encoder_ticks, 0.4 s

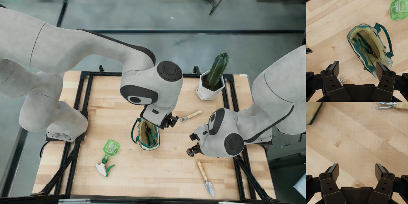R joints 14 -5 9 -172 -57 166 87, -119 -190 116, 17 17 -97, 56 -83 -5, 62. L joints -5 -10 -1 -133 -6 120 72, -54 -7 301, -8 5 -100, 48 88 1, 62. Camera -309 16 1024, 43 1 -90, 2 -100 0
2211,1986,2151,91,1399,3940,3043,62,1986,1936,2035,540,1985,3413,2869,62

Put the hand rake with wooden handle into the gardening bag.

2302,2226,2093,181,1288,4083,3361,62,2025,2217,2068,739,1996,3468,3130,62
